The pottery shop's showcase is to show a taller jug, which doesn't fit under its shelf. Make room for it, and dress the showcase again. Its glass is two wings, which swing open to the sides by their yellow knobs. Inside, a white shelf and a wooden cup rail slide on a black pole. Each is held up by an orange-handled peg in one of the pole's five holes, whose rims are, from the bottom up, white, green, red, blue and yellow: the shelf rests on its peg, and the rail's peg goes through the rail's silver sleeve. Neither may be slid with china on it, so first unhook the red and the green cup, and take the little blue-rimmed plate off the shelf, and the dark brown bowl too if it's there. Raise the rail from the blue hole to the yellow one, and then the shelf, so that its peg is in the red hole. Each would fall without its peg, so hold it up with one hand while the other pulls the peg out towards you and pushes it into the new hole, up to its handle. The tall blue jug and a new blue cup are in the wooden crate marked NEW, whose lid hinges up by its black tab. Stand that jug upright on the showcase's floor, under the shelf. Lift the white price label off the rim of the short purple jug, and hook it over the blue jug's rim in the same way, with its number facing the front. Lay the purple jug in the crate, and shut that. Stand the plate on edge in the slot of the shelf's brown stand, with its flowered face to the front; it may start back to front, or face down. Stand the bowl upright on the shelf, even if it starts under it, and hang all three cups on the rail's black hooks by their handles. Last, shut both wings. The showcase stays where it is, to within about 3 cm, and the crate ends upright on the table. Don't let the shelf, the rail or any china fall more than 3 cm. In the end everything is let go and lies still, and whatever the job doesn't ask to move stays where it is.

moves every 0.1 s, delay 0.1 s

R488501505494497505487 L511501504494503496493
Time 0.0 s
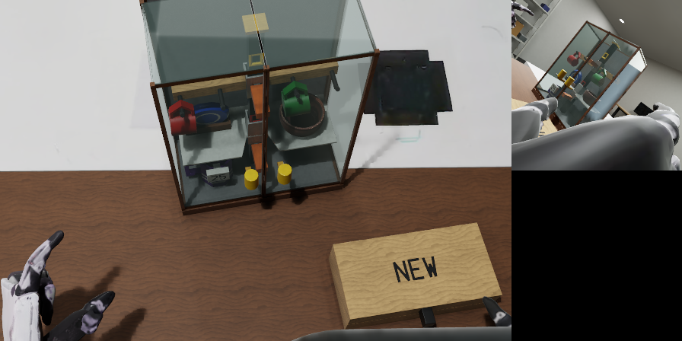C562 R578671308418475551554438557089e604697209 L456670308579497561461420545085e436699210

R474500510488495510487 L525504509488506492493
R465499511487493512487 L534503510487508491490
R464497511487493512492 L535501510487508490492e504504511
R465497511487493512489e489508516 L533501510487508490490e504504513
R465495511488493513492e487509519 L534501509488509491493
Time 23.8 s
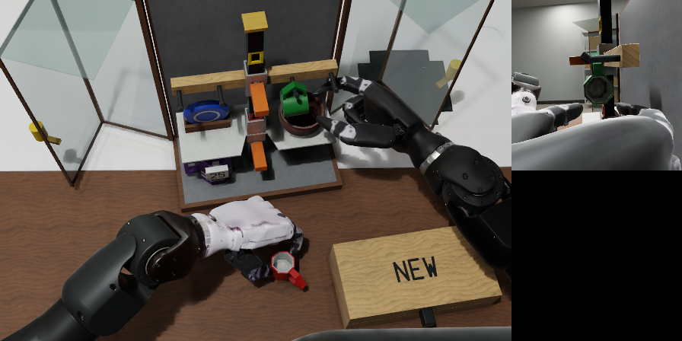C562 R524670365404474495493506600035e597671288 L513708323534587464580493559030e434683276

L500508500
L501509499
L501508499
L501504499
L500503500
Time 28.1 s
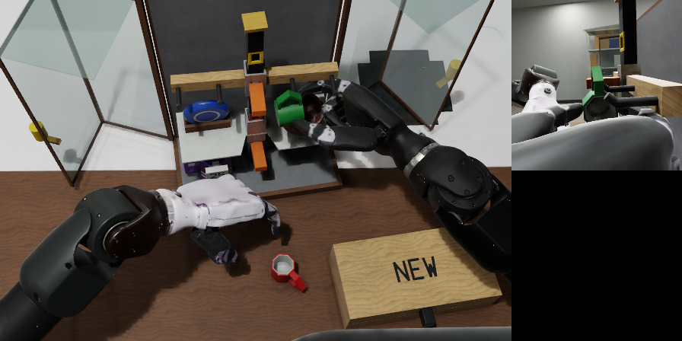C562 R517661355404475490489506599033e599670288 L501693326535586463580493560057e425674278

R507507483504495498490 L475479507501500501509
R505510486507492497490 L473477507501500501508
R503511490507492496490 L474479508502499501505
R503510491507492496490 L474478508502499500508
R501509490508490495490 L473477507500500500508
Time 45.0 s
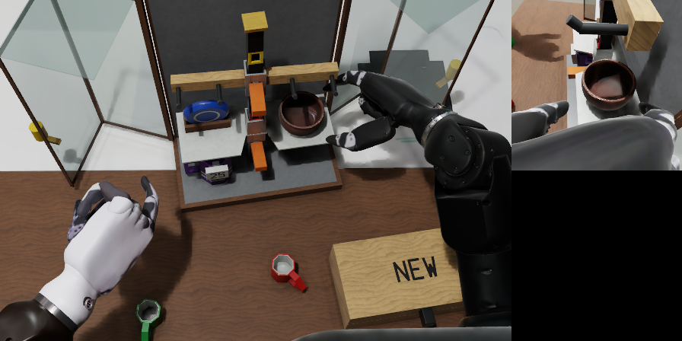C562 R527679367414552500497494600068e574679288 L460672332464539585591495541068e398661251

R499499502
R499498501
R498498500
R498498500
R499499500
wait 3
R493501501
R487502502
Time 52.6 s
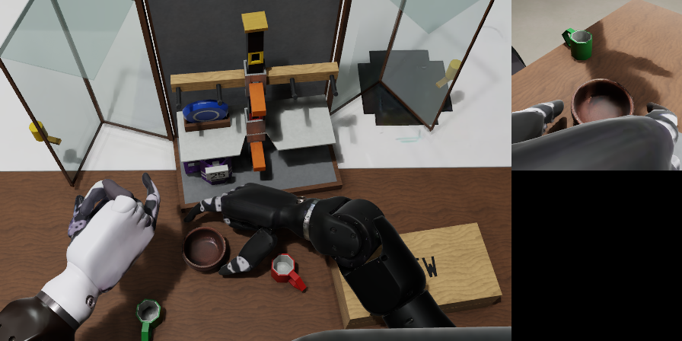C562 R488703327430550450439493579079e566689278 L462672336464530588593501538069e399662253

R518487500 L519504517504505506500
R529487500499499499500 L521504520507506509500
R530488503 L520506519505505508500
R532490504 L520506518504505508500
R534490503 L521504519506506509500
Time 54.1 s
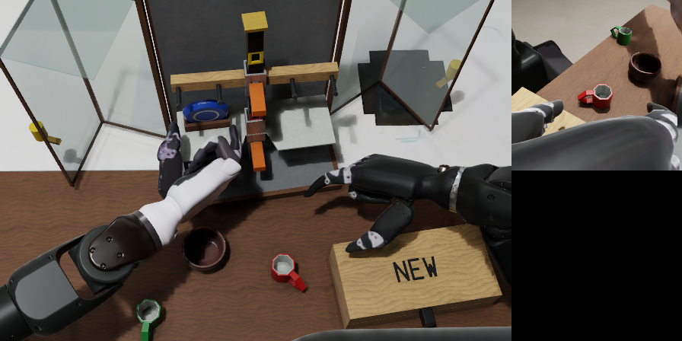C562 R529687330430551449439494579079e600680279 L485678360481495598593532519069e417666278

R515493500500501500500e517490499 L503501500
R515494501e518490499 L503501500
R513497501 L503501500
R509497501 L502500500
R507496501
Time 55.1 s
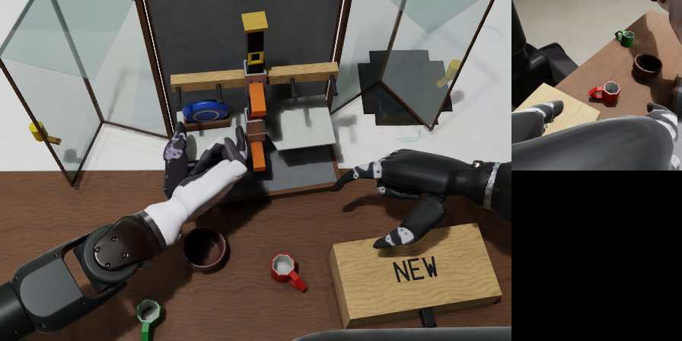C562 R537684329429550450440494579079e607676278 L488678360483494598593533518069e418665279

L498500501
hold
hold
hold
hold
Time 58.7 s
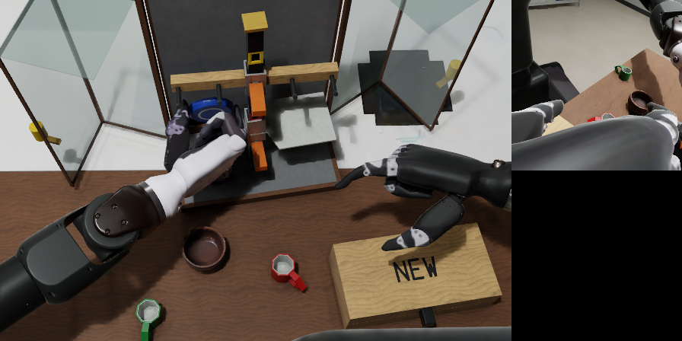C562 R537669323425538446436477573080e610676276 L488678369485497599593532515061e421663284

R502473486502495512500 L497494499
R502480490503497508500 L497495499
R502480490503497509500 L497496500
R502473486503495513500 L496497501
R501481490503496509500 L496497501
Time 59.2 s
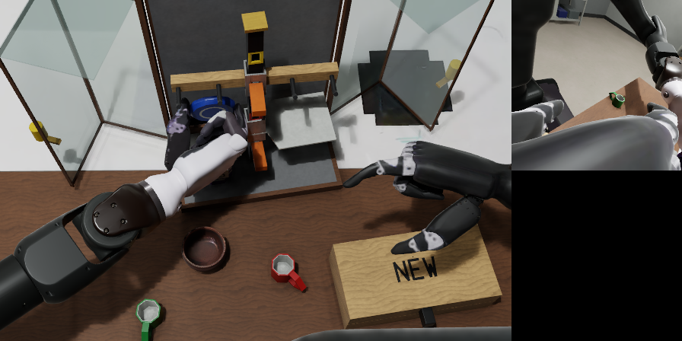C562 R538656317423525441437462568080e610677275 L488677368486497599593533514061e420662283

R501480490503497509496 L498497490
R501472486503495512500 L500498479
R500479489503496509500 L502500482
R500493496501499503500e491507500 L507499479498504498490
Re491507500 L513494473497508496490
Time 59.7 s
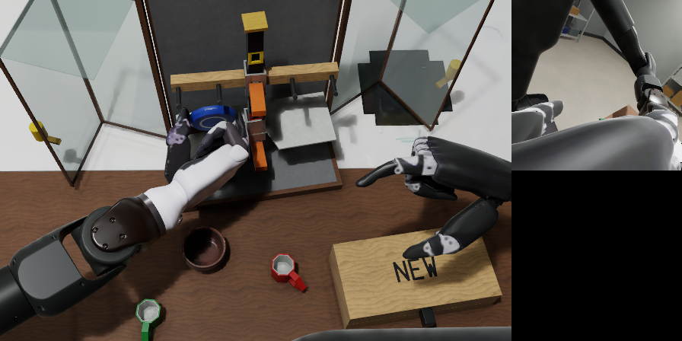C562 R539647313423517438439452563080e609678274 L489675361487497599594531513061e418662281

L512495476498507497490
R500502499 L513494478497509496490
R500502499 L518491475496512494490
R500502499 L516490479497511495490
L516489479497511494490
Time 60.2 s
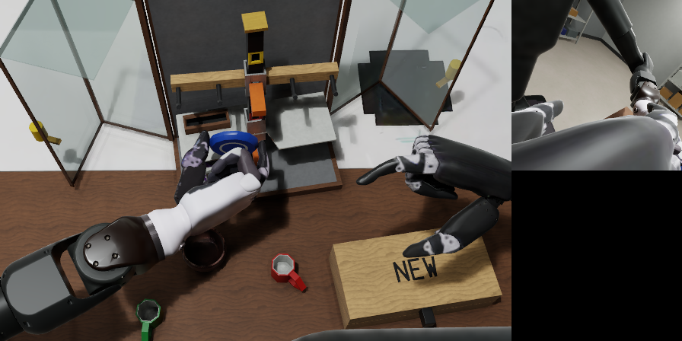C562 R539647313423516438439451563080e607679274 L498671349504504600597524495061e415661279

L518488476497512494490
L516488479498510494490
L516488479497511494490
L519487476497513493490
L517487480498511494490
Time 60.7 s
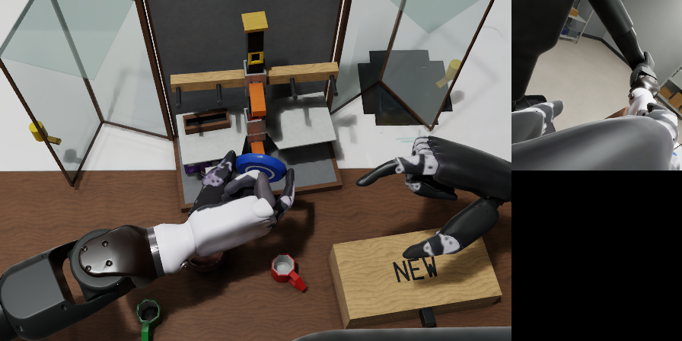C562 R539647313423516438439452563080e607679274 L507666338525509596596512474061e414660279

L517488479497511494490
L520486476497513494490
L518487479498511494490
L519487479498511494490e508508503
L522487475496513493490e510509503
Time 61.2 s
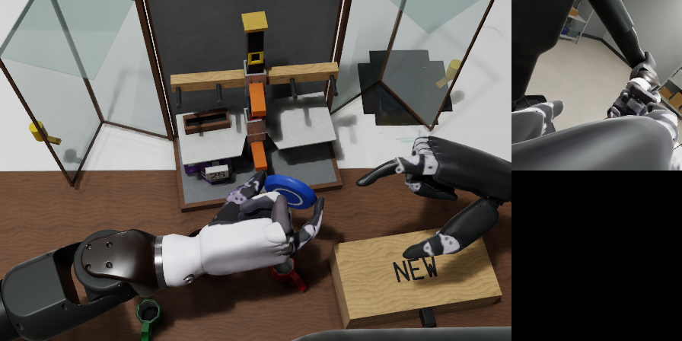C562 R539647313423516438439452563080e607679274 L515660328544510589590502456061e416661281

L519489478496511493490
L519491478497511494490
L519490477497512494490
L519489478497511494490
L512493487498506496490
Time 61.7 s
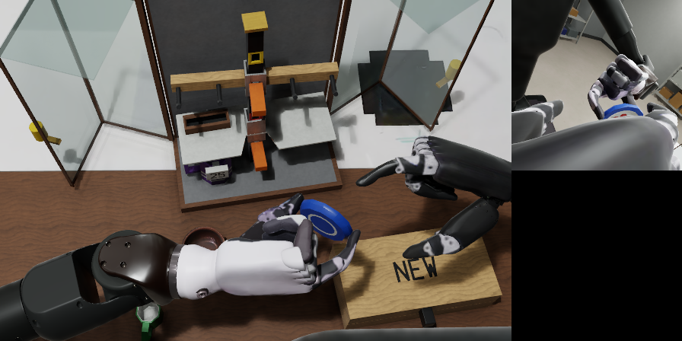C562 R539647313423516438439452563080e607679274 L524656317561510579579490440061e420663283

L510494489499505497490
L510494488499506497490
L510493488499507496490
L508494490499505497490
L507497493499504498490
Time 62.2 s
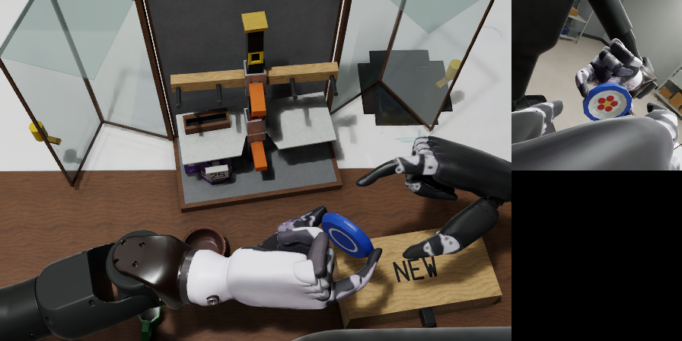C562 R539647313423516438439452563080e607679274 L528653313568508573573485433061e423664284

L506498494499503498490
L506498493499503498490
L506497493498503498490
L506497493498504498490
L504499495
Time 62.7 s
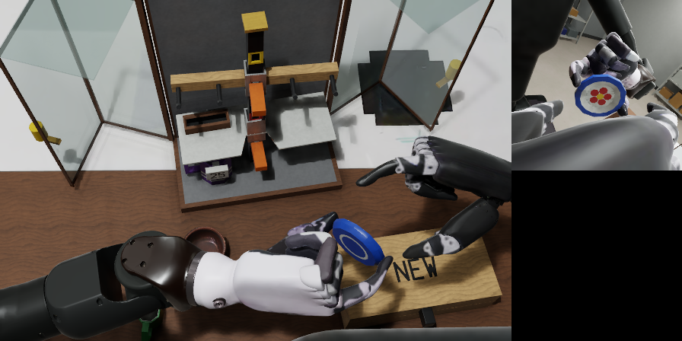C562 R539647313423516438439452563080e607679274 L531651310572507569569481430061e425665285

L502500498
hold
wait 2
R495501496501499500500
R490502491501498500500
R492502493
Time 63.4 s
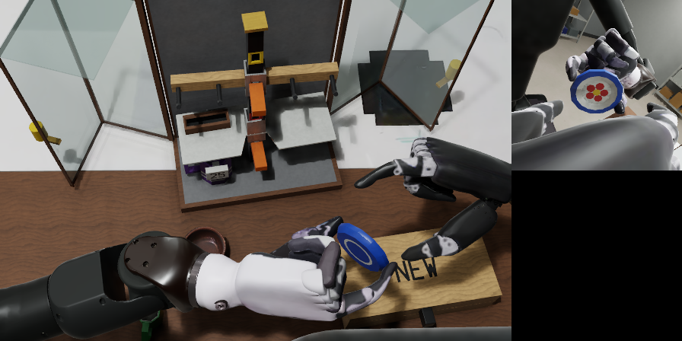C562 R537647311424518438438451561080e607680274 L531651309573507568568481429061e425665286

R492502494
R491502495499499500500
R491501494
R494501497
R495500497500499500500
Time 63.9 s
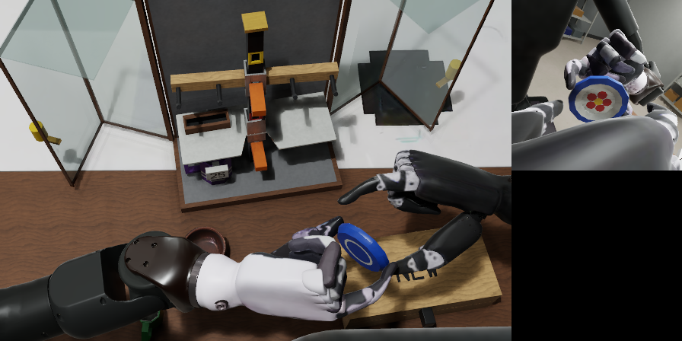C562 R534648308425518436437451560080e605682274 L531651309573507568568481429061e425665286

R494501497
R493501496500499500500
R493500496
R494501496500499500500
R497500498
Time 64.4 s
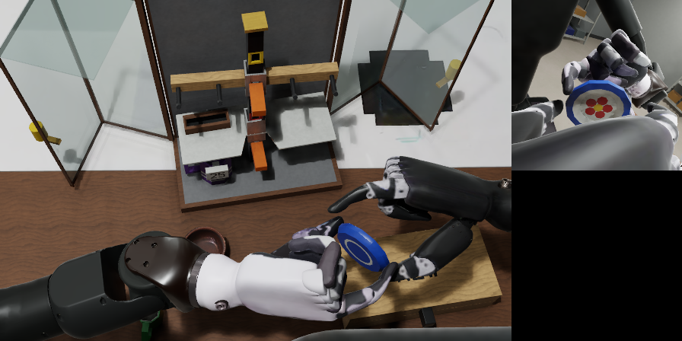C562 R532649306427519435435452559080e604682273 L531651309573507568568481429061e425665286

hold
R499500500500500501466
R499500500500500501466
R499499501499500501487
R499499501500500501489
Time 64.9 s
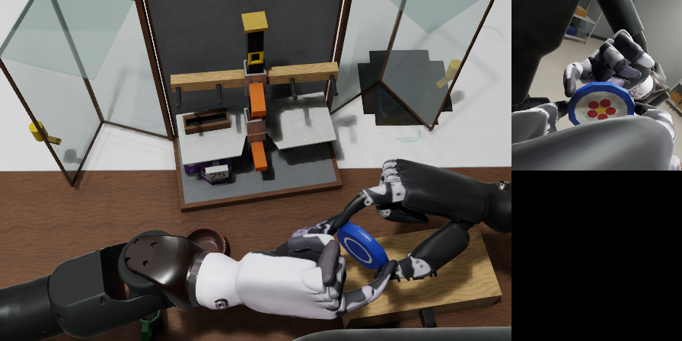C562 R531649306427519434435452559061e604682273 L531651310572507569568481430061e425665286

R499499500500500500489
R499499500500500500489
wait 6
L500500500500500500523
L500500500500500500523
L500500499500500500512
L500500500
hold
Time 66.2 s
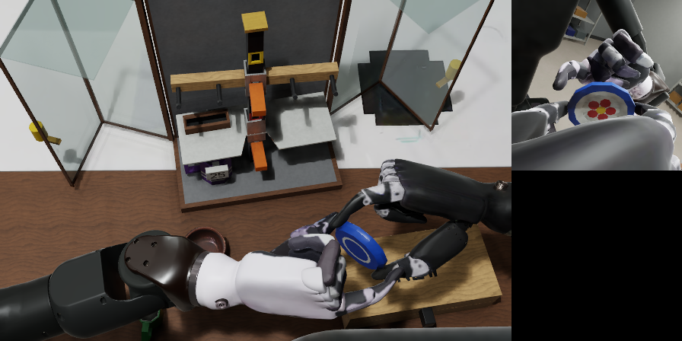C562 R531649306427518434435452559061e604682273 L531651310573507568568480430074e425665285

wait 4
L493500493
L487499488
L484499486
L489499493
L491500495
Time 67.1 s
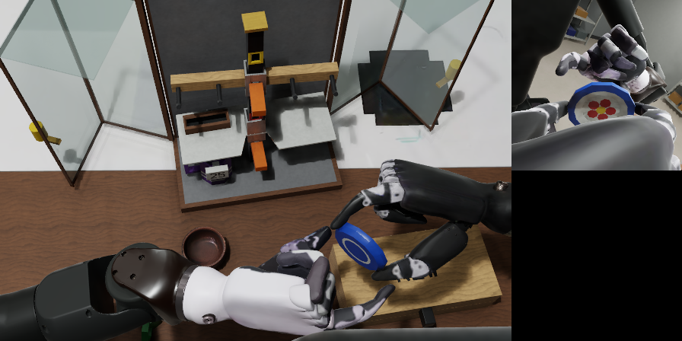C562 R531649306427518434435452558061e604682273 L527651305573507567567481429074e422665283

L491499494
L491499494
L492499496
L492499497
L492499496
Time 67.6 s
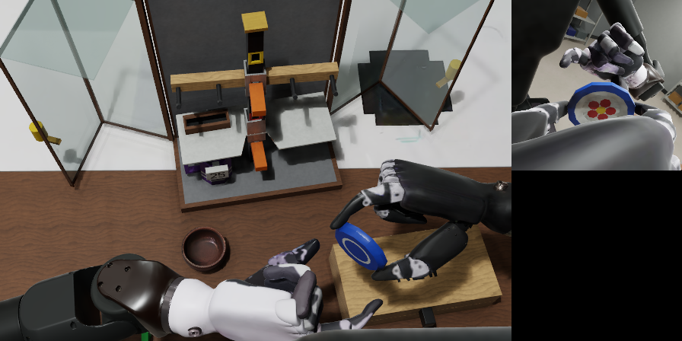C562 R531649306427518434435452558061e604682273 L525651301574508567567481428074e418664280

L492498496
L494498498
L496498501
L498499501
L498499501
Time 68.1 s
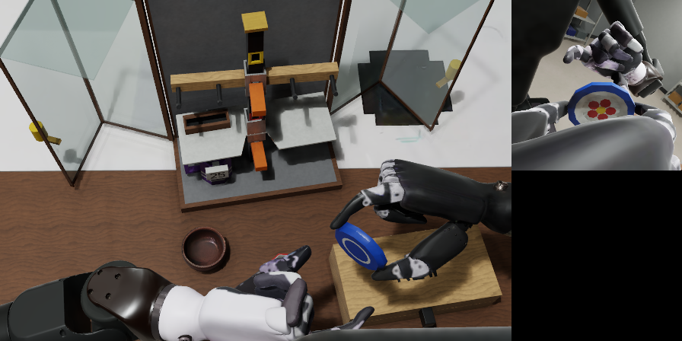C562 R531649306427518434435452558061e604682273 L523651300574508567567481429074e416664279

L498498501
L498498502
L499499501
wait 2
L495507513501492503500
L490514525502485505500
L492511518501489504500
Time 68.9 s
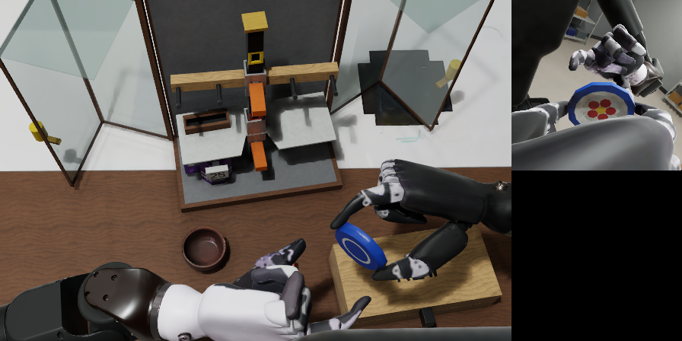C562 R531649306427518434435452558061e604682273 L521653305566508575575484436074e416664278

L492510520501489504492
L491510529502485505492
L493509521501489504500
L493508522501489504488
L491509531502485505488
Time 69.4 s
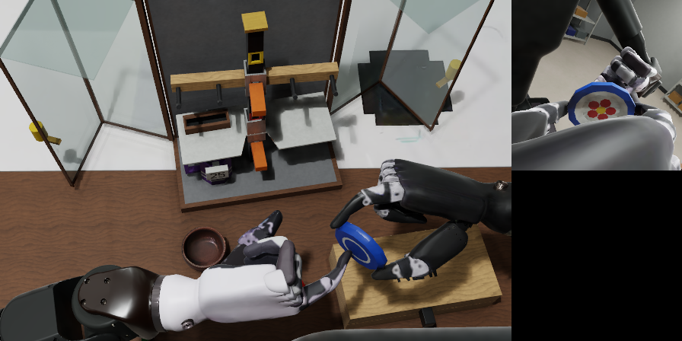C562 R531650307426518435436452560061e604682273 L517656315550510586587490451066e415665277

R500499498 L493507526501488504500
R500499498 L494507527501487504490
L495507529502485505489
L497504521501490503500
L497503522501489503491e511508504
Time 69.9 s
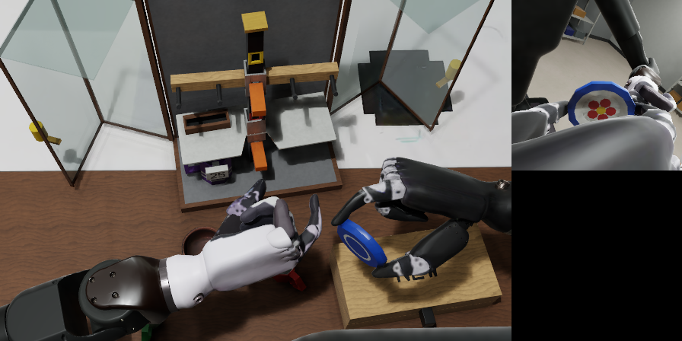C562 R531649306426518435436452559061e604682273 L512660329526511596596497474050e417666278

L495504529502484505491e515509507
L495505531502482505494
Re496503500 L496506529502482505500
Re496503500 L497503526502482505500
L498502524501482505500
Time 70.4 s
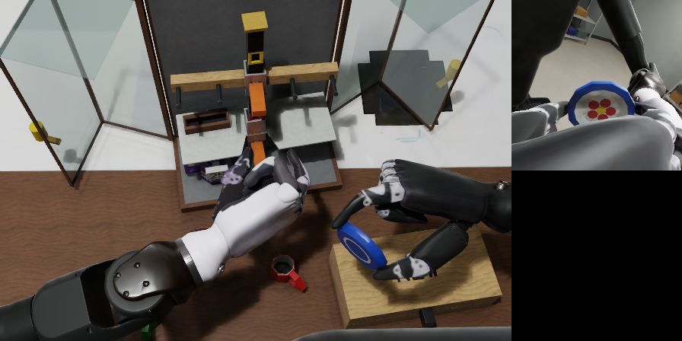C562 R531649306427518434435452558061e604682274 L507662344493509599600507507038e423668281

R504502505503500498490 L502501513500490503500e511490516
R507503510506499495490 L505499504e502485513
R501509506511499491490 L504499500
R494513501514499489490
R490516495515497488490
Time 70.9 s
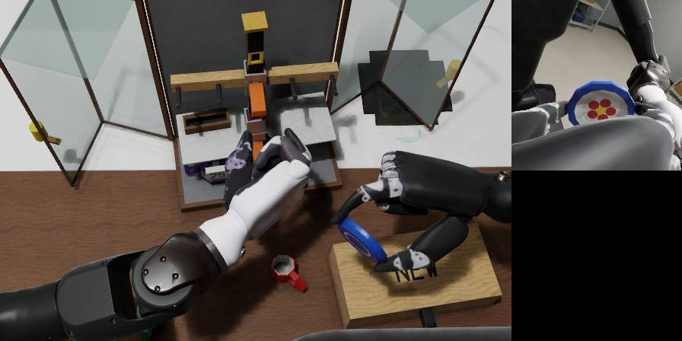C562 R531653308430534437430451551061e603680276 L508662348484508598598509516038e427666286

R489518494515497487490 Le497490505
R488519494515498488490e504492505 Le497488506
R488520494515498488490e505492504
R489521494516498487490
R488520495516498488490
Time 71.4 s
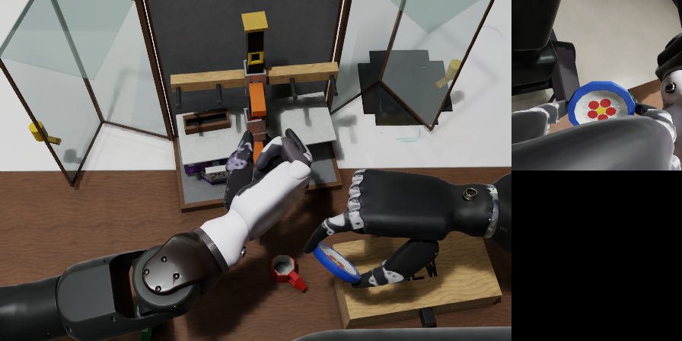C562 R525665305443564449418457536061e604678278 L508662348484508598598509515038e426664287

R487520494515497489490
R487522494515497489490e503494504
R486524494515497489490e504492505 Le498492504
R487524494515497488490 Le498492504
R487524496515498488490
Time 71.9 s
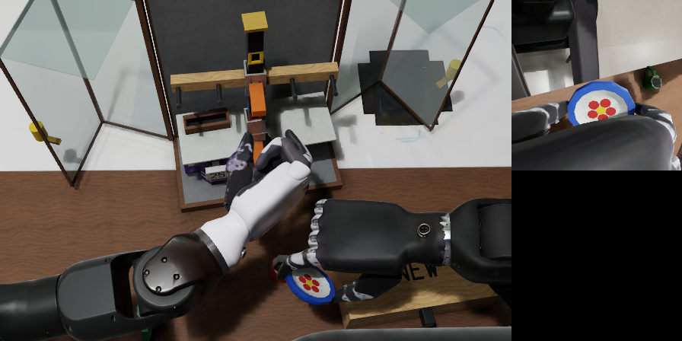C562 R520678304461586468409467523061e603677280 L508662348484508598598509515038e426663288

R485524495515497489490e495495508
R483525495515496489490e495493510
R484526497515496488490
R482526499514497488490
R478527497514496489490e481499511
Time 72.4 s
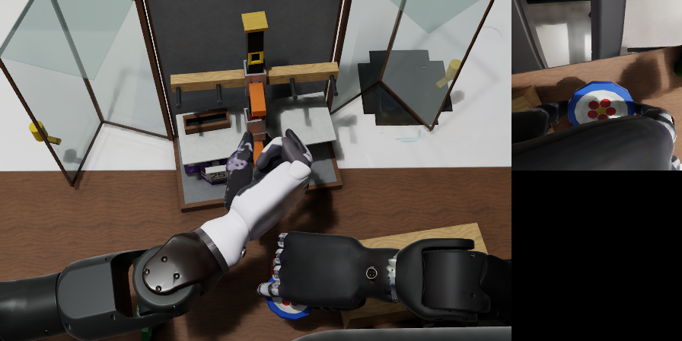C562 R514692304482598494402483513061e599676283 L508662348484508598598509515038e426662288

R476527497514496490490e480496513
R478526499513495490490
R483517499508496493490
R485515499506498495490
R487515502506499496490e489492511
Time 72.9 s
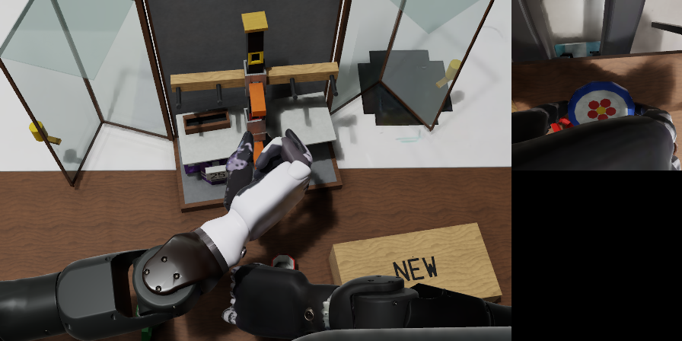C562 R505704304496599513400495505061e590676287 L508662348484508598598509515038e426662288

R488516500505498496490e491488513
R491511503506498496490
R492507503504499498490
R494507500e495490509 Le499495502
R496506501e499487510 Le499495502
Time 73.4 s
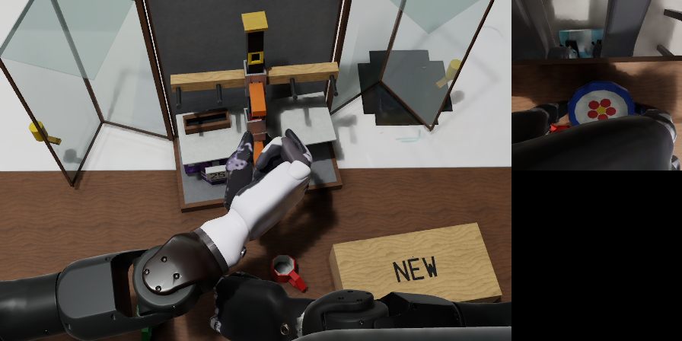C562 R501711304500598518400499503061e587674290 L508662347484509598598509516038e426661289

R499506503
R500506503
R500507501
R500506501e499493505
R500504500e499492506
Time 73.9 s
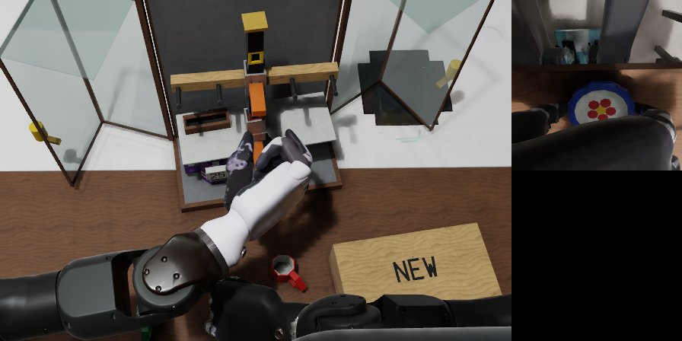C562 R500714303499598519400499502061e586672292 L508662348484508598598509515038e426661289

R500501502
R500500502501501499529
R500500502500501499529
R500501501500501499515
R501502501
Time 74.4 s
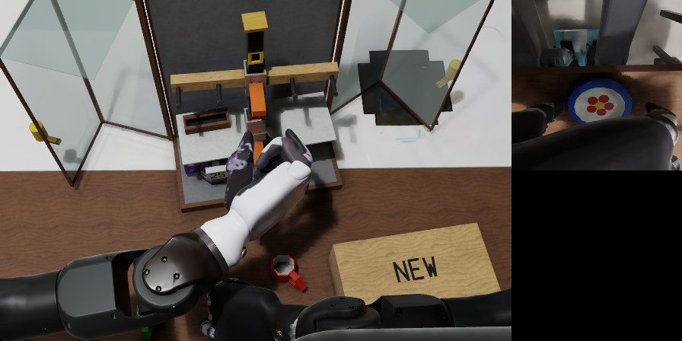C562 R500713304499598520400499502078e586670293 L508662348484508598598509515038e426660289

R501501501
R501501501
hold
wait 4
R506487498
R511474496499500501500
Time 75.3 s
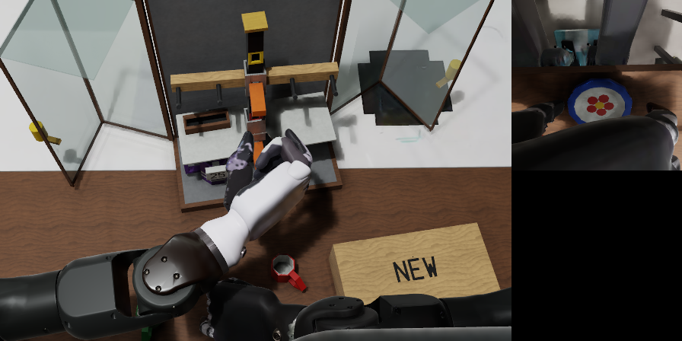C562 R501713303502598519400502503079e587669293 L508662348484508598598509515038e426660289

R512468498493501505500
R510468501487503508500
R511474505485504510500
R509478507485504511500
R510482508485505510500e521484499
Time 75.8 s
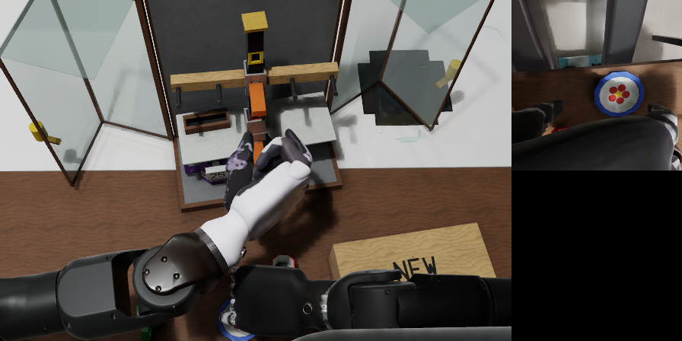C562 R507702302493600494401494509079e595663294 L508662348484508598598509515038e426660289

R509482507485505510500e519484499
R509482509485505510500
R508483509485505510500
R508484509485505510500
R507485509485506511500
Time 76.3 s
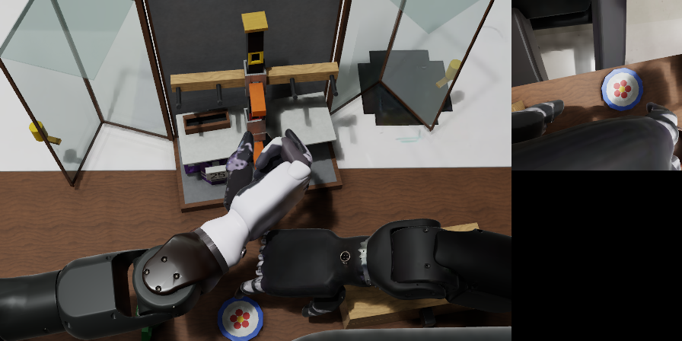C562 R512695305478591466404484521079e604658293 L508662348484508598598509515038e426660289

R507486509485507511500e513493496
R507486508485506511500e512493496
R508488509485506510496
R507487510486507511500
R506486509486508512500
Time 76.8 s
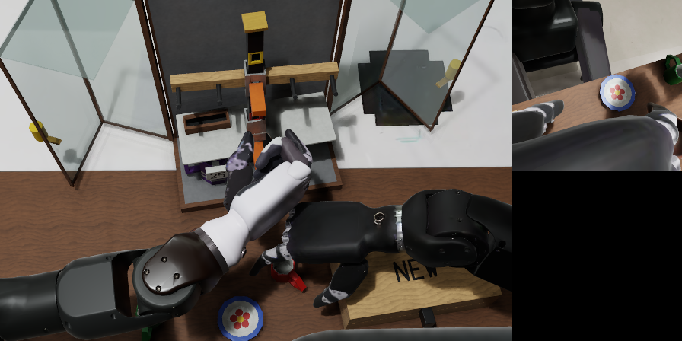C562 R515689309459573445410478538079e608657290 L508662348484508598598509515038e426660289

R506487508485508511500
R506488509485507511500
R506488509485507511500
R506488510485508511494
R506489509486508511494
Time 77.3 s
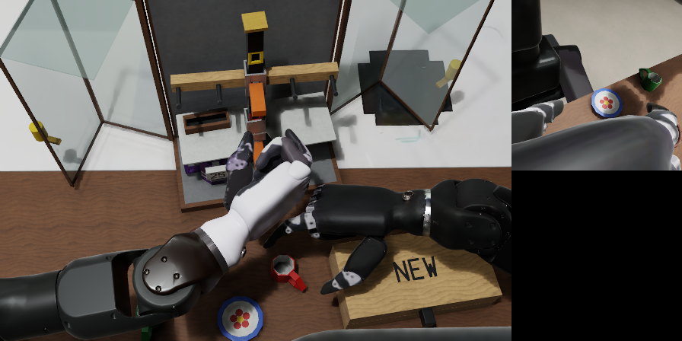C562 R518683313440546435421477556077e611661287 L508662348484508598598509515038e426660289

R506490509486508510495
R506490508485508510500e500519487
R506489509485509510500e499522486
R504489510485510512500
R500494503491505507500
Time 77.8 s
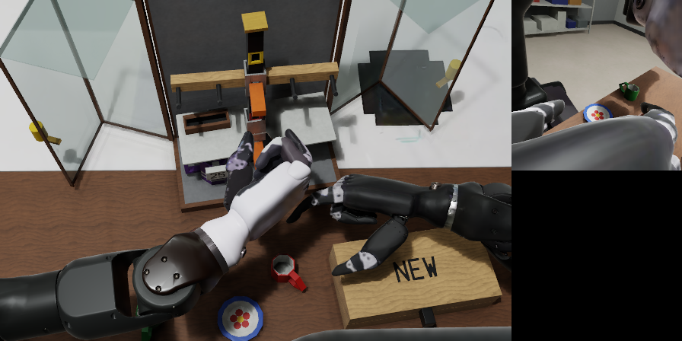C562 R523678319425518436434483573072e612666283 L508662348484508598598509515038e426660289

R499497501498502503500
R498495500
R498495500
R498495500
R498494500
R498496500
R499498500
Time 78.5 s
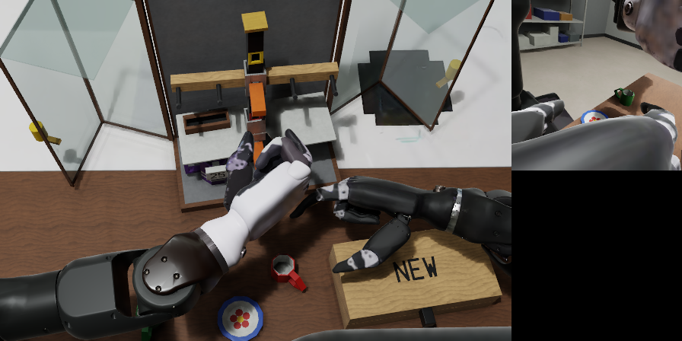C562 R523678320424515437436485575072e612668281 L508662348484508598598509515038e426660289

R499498500
hold
hold
R502496504493503504495
R504493508487507507495
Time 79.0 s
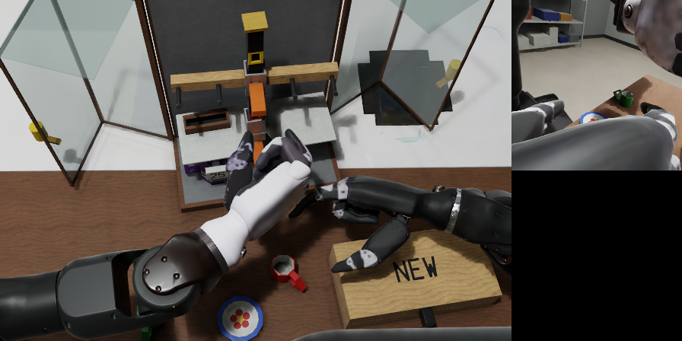C562 R523676320422510438437484576069e612669280 L508662348484508598598509515037e426660289

R506495510484508508500
R506495509484508508500e497517488
R506495509484508508495e496518487
R505494508483508509495
R504495507484508508495
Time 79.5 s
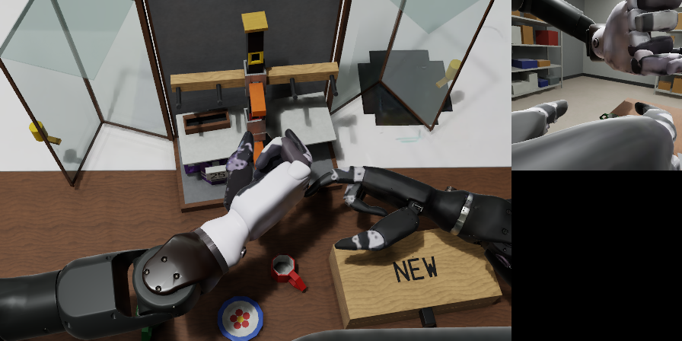C562 R526672326414482451451500587063e612673277 L508662348484508598598509515037e426660289

R504494509484508508500
R503494508484507508500
R502494509484507508500
R502493509484507508495
R501494509484507508494
